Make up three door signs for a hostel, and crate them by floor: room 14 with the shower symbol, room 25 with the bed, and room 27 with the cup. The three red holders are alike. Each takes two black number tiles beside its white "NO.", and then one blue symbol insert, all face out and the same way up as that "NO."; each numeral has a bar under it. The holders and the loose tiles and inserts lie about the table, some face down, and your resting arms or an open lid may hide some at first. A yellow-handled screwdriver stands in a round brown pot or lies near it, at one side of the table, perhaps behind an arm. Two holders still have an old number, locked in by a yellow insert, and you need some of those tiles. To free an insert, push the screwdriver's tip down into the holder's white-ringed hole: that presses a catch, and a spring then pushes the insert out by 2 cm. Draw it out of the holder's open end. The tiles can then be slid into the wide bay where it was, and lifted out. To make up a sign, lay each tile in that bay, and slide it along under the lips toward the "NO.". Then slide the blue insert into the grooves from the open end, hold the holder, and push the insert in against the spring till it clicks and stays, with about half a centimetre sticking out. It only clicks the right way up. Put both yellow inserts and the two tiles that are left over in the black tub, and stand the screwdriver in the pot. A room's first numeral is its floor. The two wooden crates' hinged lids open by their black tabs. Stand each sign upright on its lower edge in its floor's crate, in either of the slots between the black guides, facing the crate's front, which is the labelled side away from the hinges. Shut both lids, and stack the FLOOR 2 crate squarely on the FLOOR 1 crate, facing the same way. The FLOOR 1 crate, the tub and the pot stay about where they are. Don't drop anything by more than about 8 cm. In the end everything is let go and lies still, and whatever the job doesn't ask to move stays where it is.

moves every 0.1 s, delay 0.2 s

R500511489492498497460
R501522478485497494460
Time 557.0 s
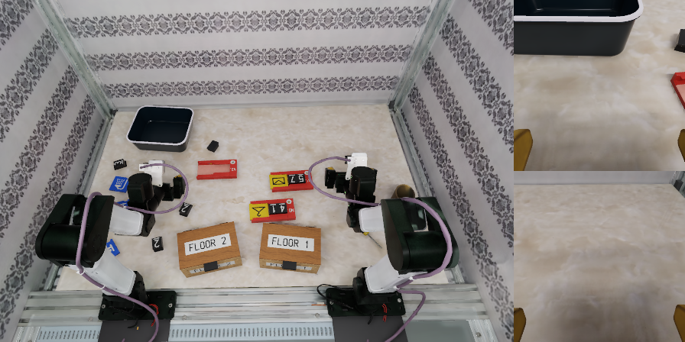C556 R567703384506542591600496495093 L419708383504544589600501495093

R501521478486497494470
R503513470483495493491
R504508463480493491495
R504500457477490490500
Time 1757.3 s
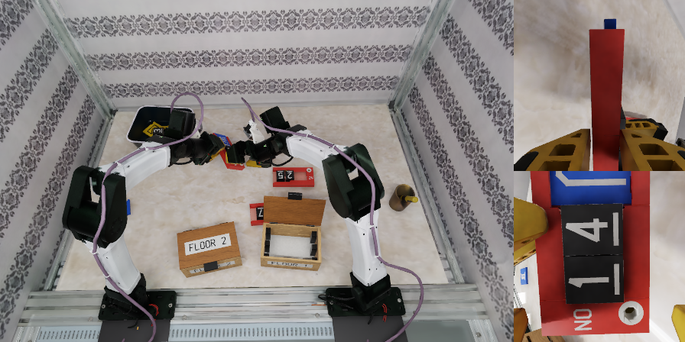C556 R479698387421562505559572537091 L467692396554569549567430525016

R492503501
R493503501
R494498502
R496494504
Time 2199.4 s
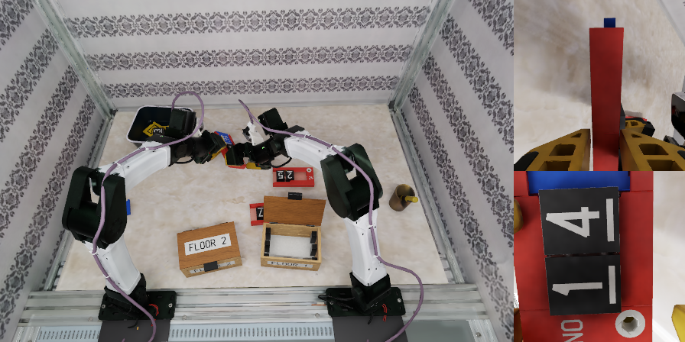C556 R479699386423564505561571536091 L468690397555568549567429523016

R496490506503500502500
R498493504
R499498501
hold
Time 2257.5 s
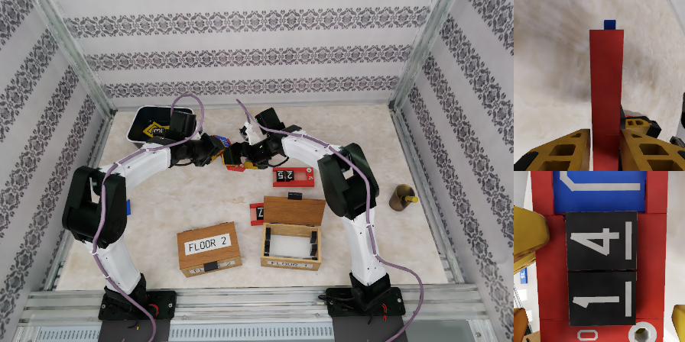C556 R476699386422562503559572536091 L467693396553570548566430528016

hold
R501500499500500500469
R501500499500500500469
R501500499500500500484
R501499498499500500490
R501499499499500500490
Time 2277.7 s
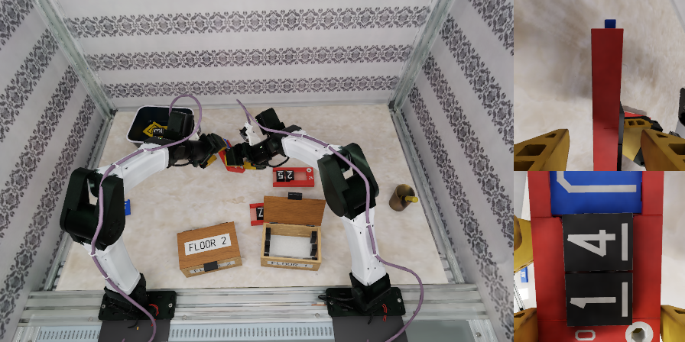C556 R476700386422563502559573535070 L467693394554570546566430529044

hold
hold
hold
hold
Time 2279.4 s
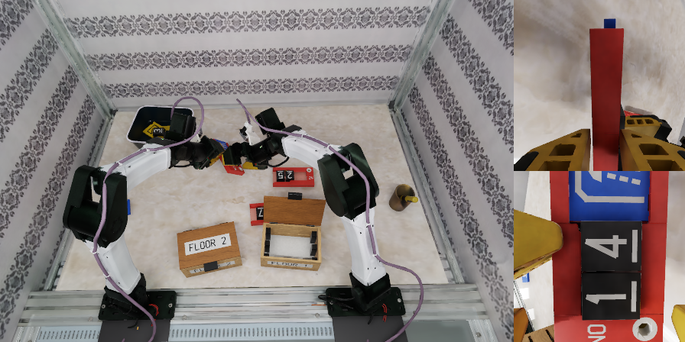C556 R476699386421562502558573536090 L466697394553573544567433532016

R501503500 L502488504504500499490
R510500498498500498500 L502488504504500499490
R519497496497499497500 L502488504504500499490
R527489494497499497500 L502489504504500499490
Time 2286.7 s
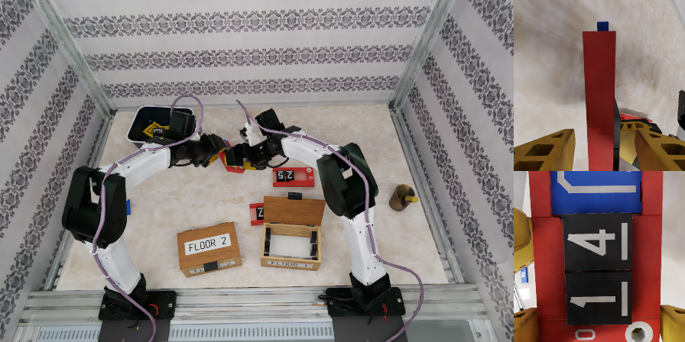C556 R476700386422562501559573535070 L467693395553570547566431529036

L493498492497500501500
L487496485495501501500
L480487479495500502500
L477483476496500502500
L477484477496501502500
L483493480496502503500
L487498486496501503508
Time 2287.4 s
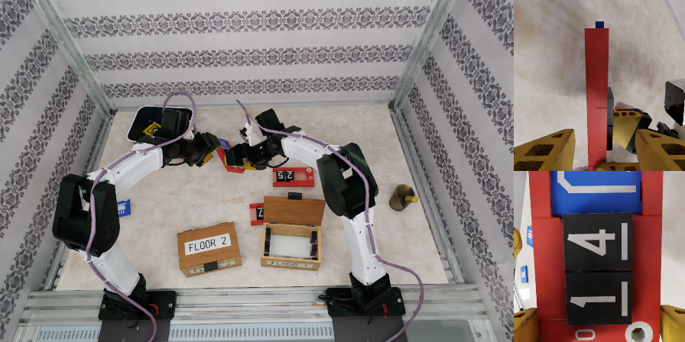C556 R476700386422562501559573535070 L462685391553570549565430530036

L490500490497500503508
L489497493498499503500
L490497495
L494501497
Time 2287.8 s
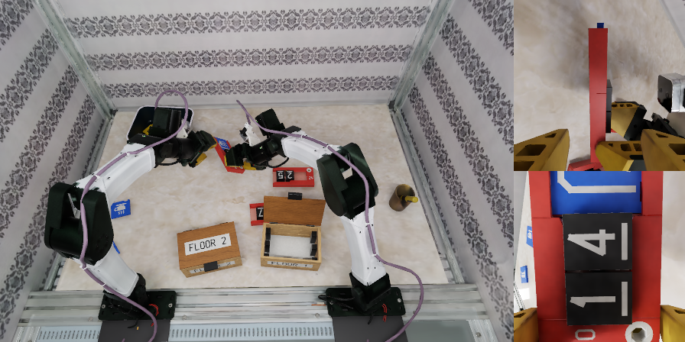C556 R476701386422562501559573535070 L460683389552570548566431530044

R500498500 L497505499499501503500
R499497500 L500507500499501502500
R499498499 L502509501499501502500
R499498500 L503511502499501502500
R500498500 L502511503
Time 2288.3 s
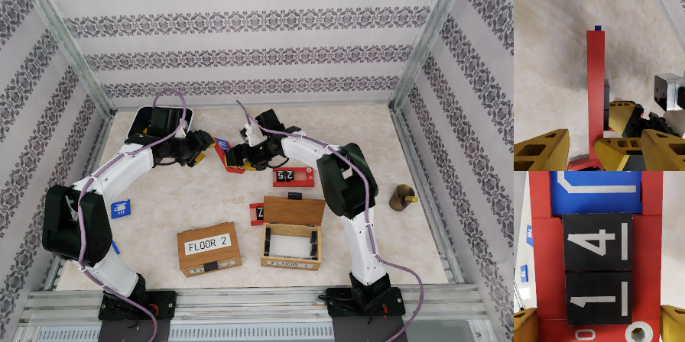C556 R476701385422562501559573535070 L459682389552570549565431530044

R500498500 L502511503
L502512503498501502500
L501512502498501503500
L501512502498501503500
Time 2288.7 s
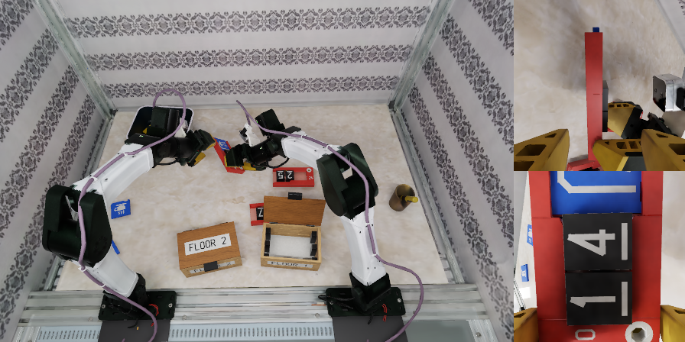C556 R476701385422562501558573535070 L459682389552570549565430530044

L501512502498501503500
L501512502498501503500
L501510502498501502500
L501506502
hold
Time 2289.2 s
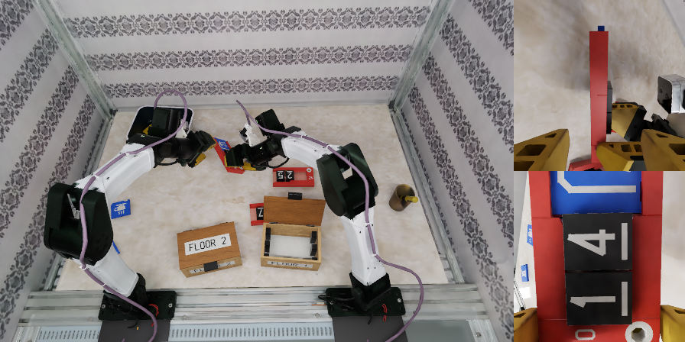C556 R476701385422562501558573535070 L460685389552571547566432531044

L500498501
L500497501
L500497501
L500497501
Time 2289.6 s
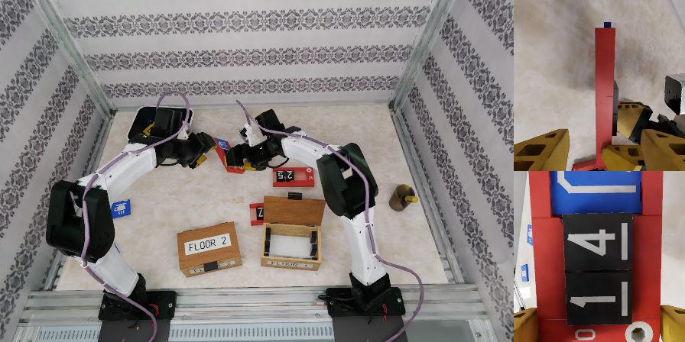C556 R476701385422562501558573535070 L460686389552572547567432531044

L500498501
hold
hold
hold
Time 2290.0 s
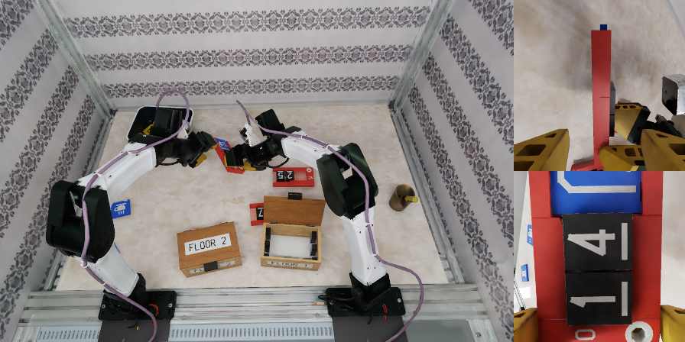C556 R476701385422562501558573535070 L460685390552571547567432530044

hold
L504504504501499499500
L509507509502499498500
L512513511
L513515511
L510513510501499498500
L508511508
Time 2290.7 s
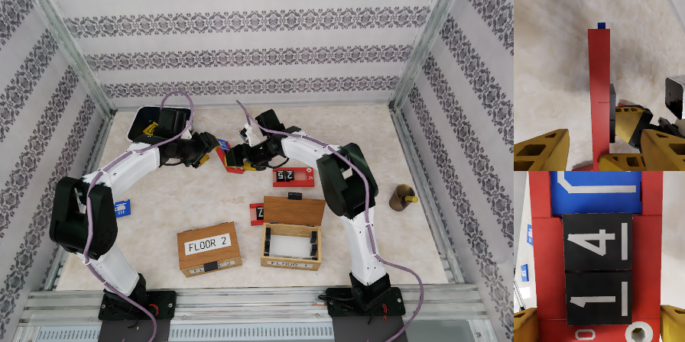C556 R476701385422562501558573535070 L462688391552571547567432529044

L505509506
L505507505
L505507505500498498500
L505509504
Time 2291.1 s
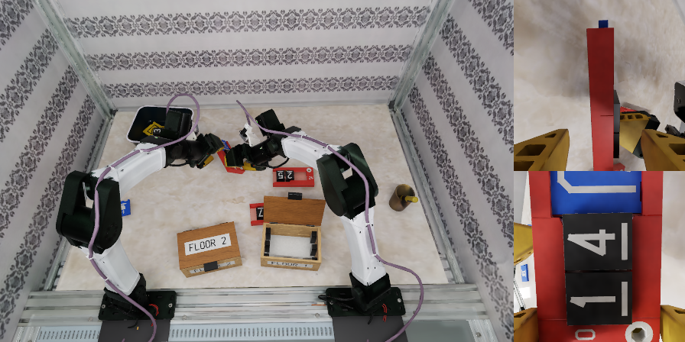C556 R476701385422562501558573535070 L465691393552571547568432528044

L505511504
L504509504499498498500
L503506504
L501504503
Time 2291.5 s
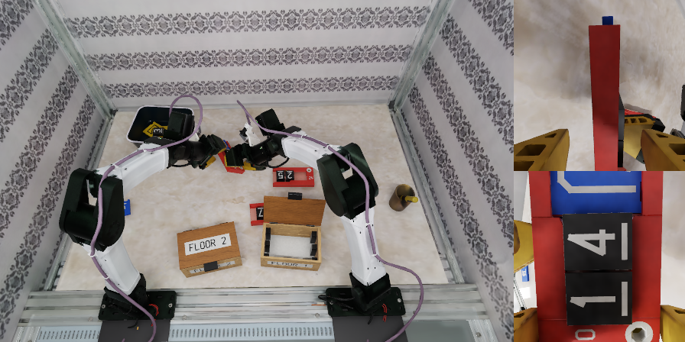C556 R476700385421562501558573535070 L466693393552572546568432529044

L501501503
L501500503
L501500503
L501500503
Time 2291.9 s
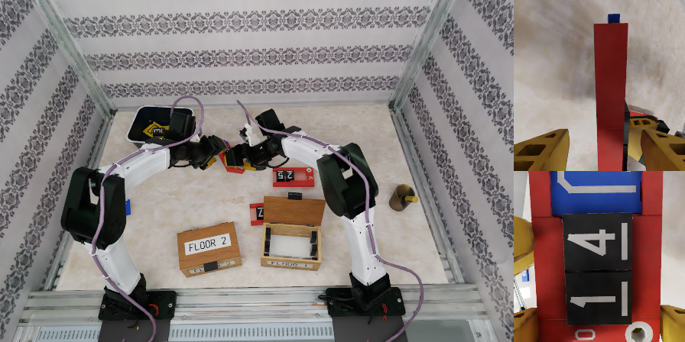C556 R476700385421562501558573535070 L466694393552572546568433529044

L501501502
L501502501
L500503499
L500504498
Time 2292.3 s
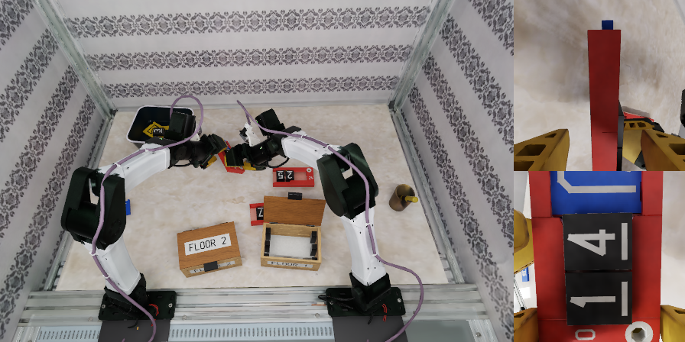C556 R476700385421562501558573535070 L466693394553571547566431529044

L499504497
L499505497
L499505497
L499504497
L499503498
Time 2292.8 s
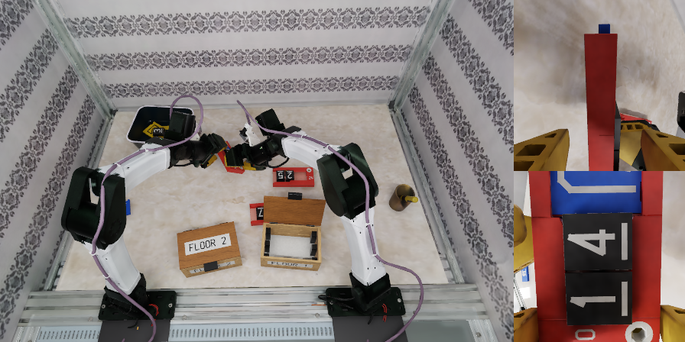C556 R476700385421562501558573535070 L467693395553570548566431530044

L500502499
hold
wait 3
L500500499500500501464
L500500499500500501464
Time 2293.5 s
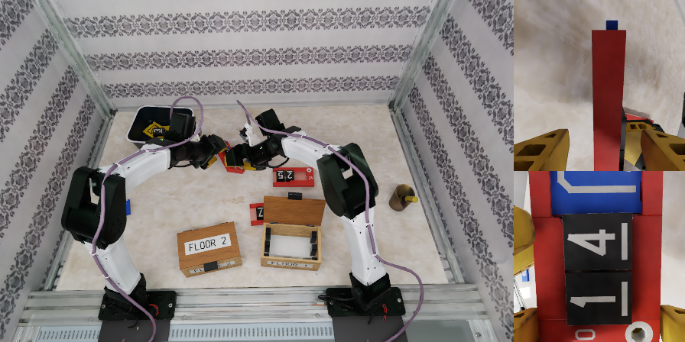C556 R476700385421562501558573535070 L466694394553571547566431530044

L500500499499500500481
L499501499499500500493
L499500499499500500493
L499500499499500501493
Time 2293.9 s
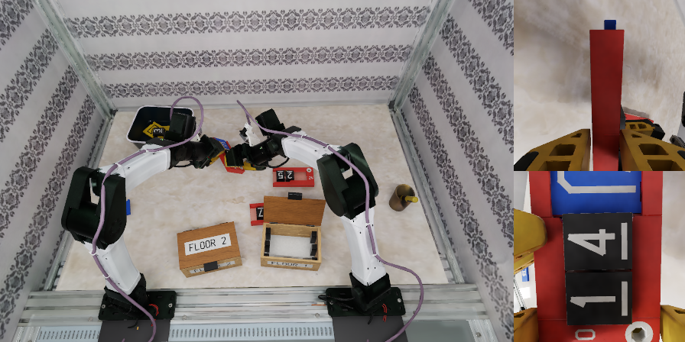C556 R476700385421562501558573535070 L467694394553571547566431530016

hold
hold
R500500501500500500522
R500500501500500500522
R500500500500500500515
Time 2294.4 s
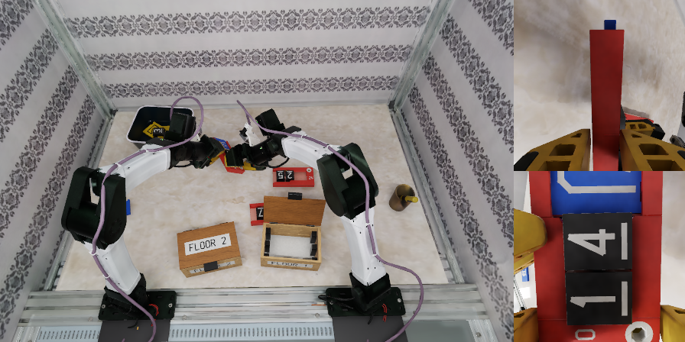C556 R476700385421562501558573535073 L466694394553571547566431530016

R500502500 L502493504503501498490
R500504500 L504489506505501498490
R500504500 L504489506505501498490
R509500498498499498500 L504489506505501498490
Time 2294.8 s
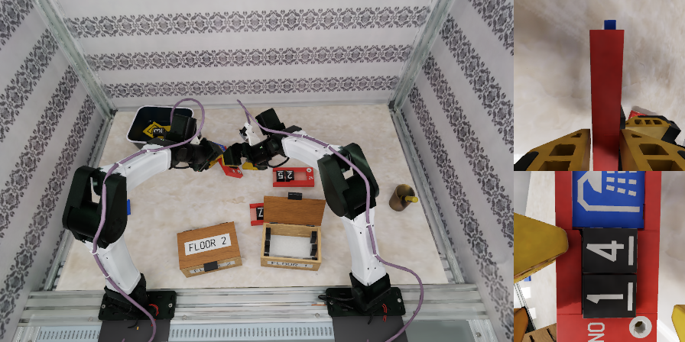C556 R476699385421561501558574536090 L465697392550575544567435534016

R518497496497499498500 L504489506505501498490
R526490494497499498500 L503490506505501498490
R531484495497500498500 L503491504504501498490
R530483494496500498500 L502493503503501498490
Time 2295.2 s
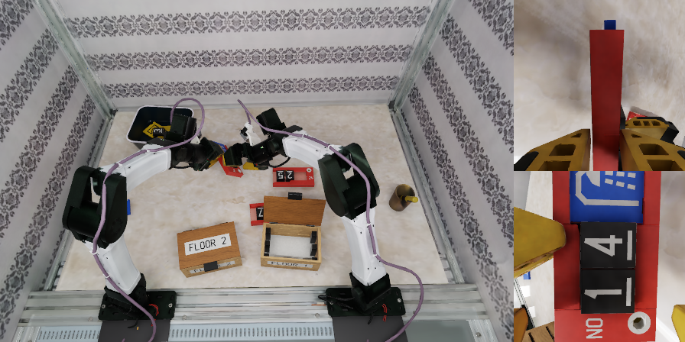C556 R477699385421561501557573536090 L465697393550574545567434533016

R523491491495499497500 L502495501
R519499489495500497500 L501496500
R516502491495501497500 L501497499
R513501492496501497500 L501497498
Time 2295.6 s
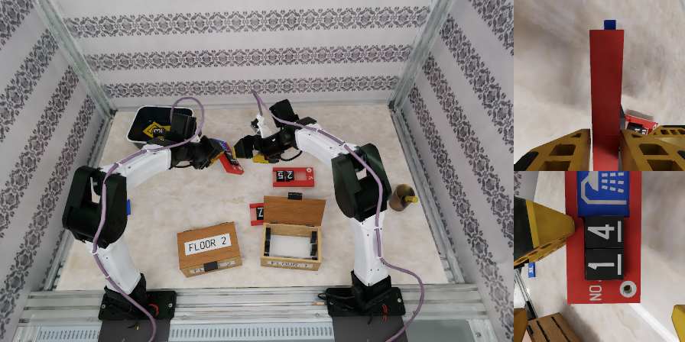C556 R486692387421561503558573537090 L466695395551572547566432531016

R508505492496501497500 L501497498
R503510491495500497500 L500497499
R499515490494500497500 L500498499
R497516491495500497500 L500498499
